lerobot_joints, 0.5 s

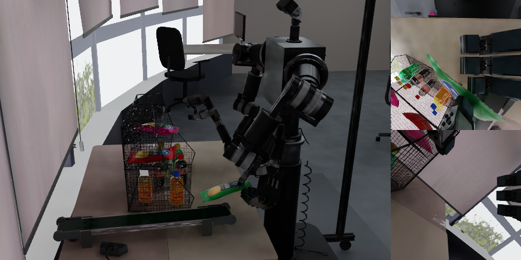R joints 95 -73 -123 -49 85 -125 -9, 347 -458 256, 93 4 -36, -5 100 -2, 114, tips -112 -40 144, -161 -173 131, -136 -195 131, -109 -214 123. L joints -117 -84 6 104 -29 -141 -56, 201 243 146, 63 -72 -30, -21 22 -95, 0, tips -111 74 124, -90 88 111, -59 95 107, -36 111 102. Camera 551 1839 1002, -10 -93 -34, -99 10 0
{"right_j1.pos": 95.1, "right_j2.pos": -72.9, "right_j3.pos": -123.4, "right_j4.pos": -49.1, "right_j5.pos": 85.3, "right_j6.pos": -125.2, "right_j7.pos": -8.6, "right_grip.pos": 100, "right_thumb_x.pos": -111.7, "right_thumb_y.pos": -40.5, "right_thumb_z.pos": 144.3, "right_index_x.pos": -160.9, "right_index_y.pos": -173.0, "right_index_z.pos": 131.0, "right_middle_x.pos": -136.1, "right_middle_y.pos": -195.4, "right_middle_z.pos": 130.6, "right_ring_x.pos": -109.2, "right_ring_y.pos": -214.0, "right_ring_z.pos": 122.9, "left_j1.pos": -116.9, "left_j2.pos": -83.7, "left_j3.pos": 6.4, "left_j4.pos": 103.8, "left_j5.pos": -29.2, "left_j6.pos": -141.3, "left_j7.pos": -56.3, "left_grip.pos": 0, "left_thumb_x.pos": -110.6, "left_thumb_y.pos": 74.2, "left_thumb_z.pos": 123.6, "left_index_x.pos": -90.4, "left_index_y.pos": 87.7, "left_index_z.pos": 110.9, "left_middle_x.pos": -58.9, "left_middle_y.pos": 94.8, "left_middle_z.pos": 107.4, "left_ring_x.pos": -35.9, "left_ring_y.pos": 111.4, "left_ring_z.pos": 102.0}

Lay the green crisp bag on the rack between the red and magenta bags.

{"right_j1.pos": 95.1, "right_j2.pos": -72.9, "right_j3.pos": -123.4, "right_j4.pos": -49.1, "right_j5.pos": 85.3, "right_j6.pos": -125.2, "right_j7.pos": -8.6, "right_grip.pos": 100, "right_thumb_x.pos": -111.8, "right_thumb_y.pos": -40.4, "right_thumb_z.pos": 144.3, "right_index_x.pos": -160.7, "right_index_y.pos": -172.8, "right_index_z.pos": 131.0, "right_middle_x.pos": -135.8, "right_middle_y.pos": -195.0, "right_middle_z.pos": 130.8, "right_ring_x.pos": -109.1, "right_ring_y.pos": -213.9, "right_ring_z.pos": 122.9, "left_j1.pos": -125.6, "left_j2.pos": -75.0, "left_j3.pos": 14.4, "left_j4.pos": 123.5, "left_j5.pos": -28.2, "left_j6.pos": -134.0, "left_j7.pos": -66.6, "left_grip.pos": 0, "left_thumb_x.pos": -110.9, "left_thumb_y.pos": 74.1, "left_thumb_z.pos": 123.6, "left_index_x.pos": -90.6, "left_index_y.pos": 88.0, "left_index_z.pos": 111.1, "left_middle_x.pos": -58.8, "left_middle_y.pos": 94.5, "left_middle_z.pos": 107.0, "left_ring_x.pos": -36.0, "left_ring_y.pos": 111.6, "left_ring_z.pos": 102.3}
